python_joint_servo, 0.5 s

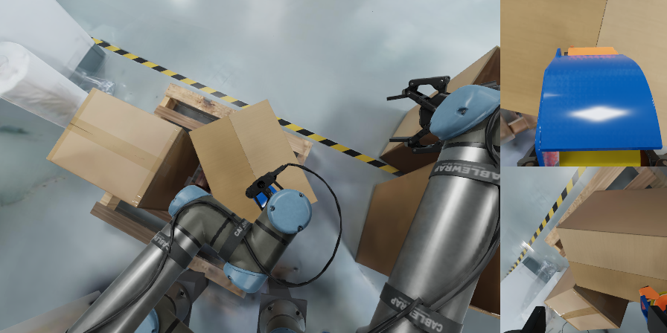R joints -109 -108 -67 -99 133 42, 590 -356 814, 17 65 -74, -85 -28 -44, 87. L joints -118 -92 -109 -69 93 -73, 368 -133 607, 6 5 -100, 71 -71 1, 70. Camera 335 -105 1322, 21 9 -97, 13 -99 -6
right.servo_j([-1.910, -1.889, -1.177, -1.733, 2.327, 0.732])
right.gripper.move(0.087)
left.servo_j([-2.062, -1.598, -1.906, -1.200, 1.617, -1.280])
left.gripper.move(0.070)

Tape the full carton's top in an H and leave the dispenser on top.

left.servo_j([-1.617, -1.920, -1.575, -1.238, 1.598, -1.800])
left.gripper.move(0.030)
